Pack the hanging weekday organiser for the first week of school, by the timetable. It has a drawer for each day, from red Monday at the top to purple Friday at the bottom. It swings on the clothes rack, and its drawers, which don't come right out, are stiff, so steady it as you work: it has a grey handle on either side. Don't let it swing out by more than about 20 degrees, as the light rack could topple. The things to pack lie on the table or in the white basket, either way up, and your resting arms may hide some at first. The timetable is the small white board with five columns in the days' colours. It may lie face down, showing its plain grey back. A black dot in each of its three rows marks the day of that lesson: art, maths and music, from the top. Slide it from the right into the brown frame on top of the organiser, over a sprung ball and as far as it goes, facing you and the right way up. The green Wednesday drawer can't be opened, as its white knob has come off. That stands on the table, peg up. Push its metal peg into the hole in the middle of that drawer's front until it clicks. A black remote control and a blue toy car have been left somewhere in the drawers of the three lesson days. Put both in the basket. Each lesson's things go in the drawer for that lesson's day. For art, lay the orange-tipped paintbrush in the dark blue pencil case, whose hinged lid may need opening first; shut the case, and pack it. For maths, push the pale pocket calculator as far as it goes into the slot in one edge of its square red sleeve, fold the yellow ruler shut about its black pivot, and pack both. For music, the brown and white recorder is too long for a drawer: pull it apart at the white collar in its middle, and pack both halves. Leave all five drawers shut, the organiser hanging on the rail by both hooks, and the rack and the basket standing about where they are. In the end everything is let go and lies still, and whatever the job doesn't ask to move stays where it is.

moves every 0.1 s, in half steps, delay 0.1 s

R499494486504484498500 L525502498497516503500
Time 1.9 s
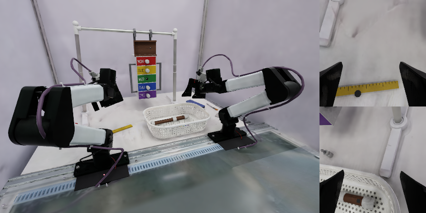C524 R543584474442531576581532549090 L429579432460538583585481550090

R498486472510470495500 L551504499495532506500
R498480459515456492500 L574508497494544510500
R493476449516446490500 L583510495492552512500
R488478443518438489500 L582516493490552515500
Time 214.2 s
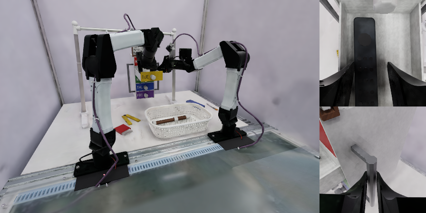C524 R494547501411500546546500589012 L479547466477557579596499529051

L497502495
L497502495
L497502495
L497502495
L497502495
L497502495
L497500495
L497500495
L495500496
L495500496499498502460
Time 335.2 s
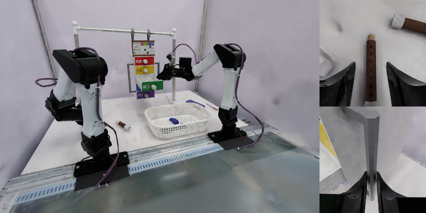C524 R495559501411500546546500589012 L414602426541541581590499456047

hold
hold
hold
L503510505
L507518511
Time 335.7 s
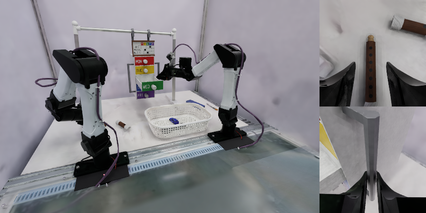C524 R495559501411500546546500589012 L414602426541541581590499456047

L507526516500502500500
L511534518
L508530512
L505520507
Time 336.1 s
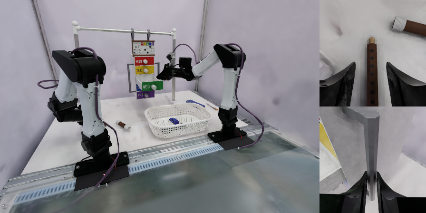C524 R495559501411500546546500589012 L415605428542540581589498454047

L500524503
L501532498
L505540497
L505532497
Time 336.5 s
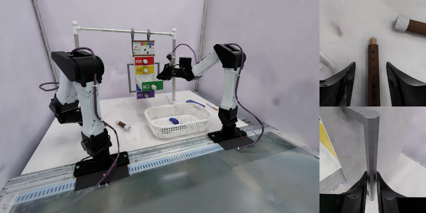C524 R495559501411500546546500589012 L415607429542540582589499455047

L504526498
L503526500
L505530497
L505532497
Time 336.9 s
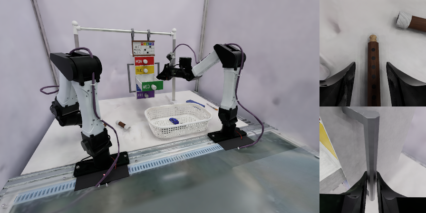C524 R495559501411500546546500589012 L415610429542540582589499455047

L505530497
L504522498
L505518497
L505514497
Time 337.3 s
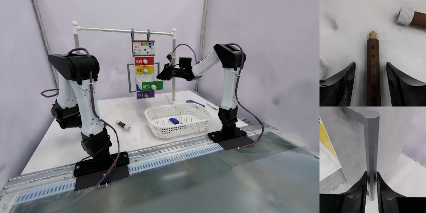C524 R495559501411500546546500589012 L415612429541540582589499455047

L507512495
L508512494
L508514494
L507512495
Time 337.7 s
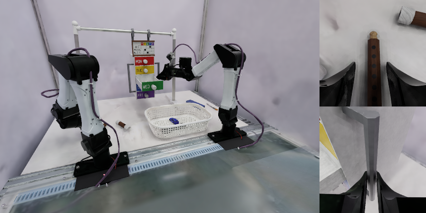C524 R495559501411500546546500589012 L415612429542540582589499455047

L503508497
L498506499
L497504500
L498504499
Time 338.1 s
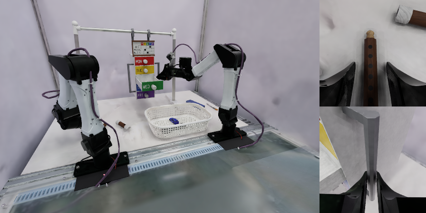C524 R495559501411500546546500589012 L416613429542540581589499455047

hold
hold
hold
hold
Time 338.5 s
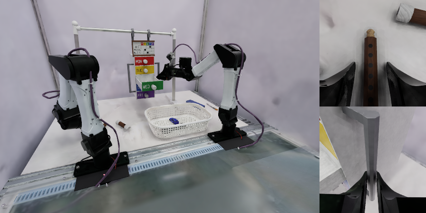C524 R495559501411500546546500589012 L416614429541541581589499455047

hold
L500498500500500500460
L500498500500500500460
L500498500500500500463
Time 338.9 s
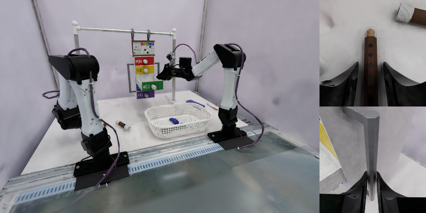C524 R495559501411500546546500589012 L415614429541541581589499455019

L500498500500500500481
L500498500500500500481
L500498500500500500481
L500468500
L500438500
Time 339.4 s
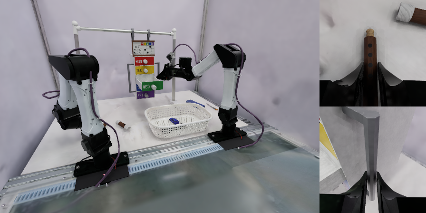C524 R495559501411500546546500589012 L416614428541541581589498455020

L512406510499494502490
L522384521499490504490
L551380530495482503490
L565384534490474499490
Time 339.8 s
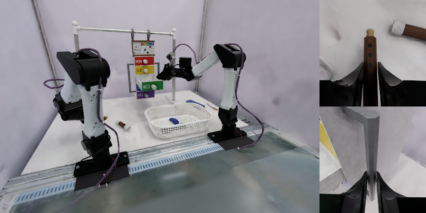C524 R495559501411500546546500589012 L420598431538542582590504456020

L571390540487464497490
L564394541485456496490
L552392547484450497490
L545384549487444500490
